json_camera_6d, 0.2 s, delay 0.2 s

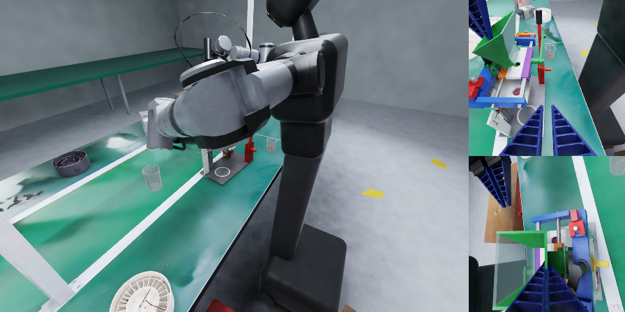R -60 -187 907, 0 99 -12, -70 8 71, 3. L -48 -73 783, 53 -2 85, 81 31 -50, 13. Camera 644, 0 -83 -56
{"right": {"position": [-0.060, -0.187, 0.907], "rotation": [-0.712, -0.085, -0.697, -0.702, 0.084, 0.707], "gripper": 0.003}, "left": {"position": [-0.048, -0.073, 0.783], "rotation": [0.256, -0.949, -0.185, 0.808, 0.315, -0.498], "gripper": 0.013}}

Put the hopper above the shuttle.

{"right": {"position": [-0.049, -0.179, 0.903], "rotation": [-0.620, -0.084, -0.780, -0.768, -0.139, 0.625], "gripper": 0.000}, "left": {"position": [-0.048, -0.073, 0.783], "rotation": [0.256, -0.949, -0.185, 0.808, 0.315, -0.498], "gripper": 0.012}}
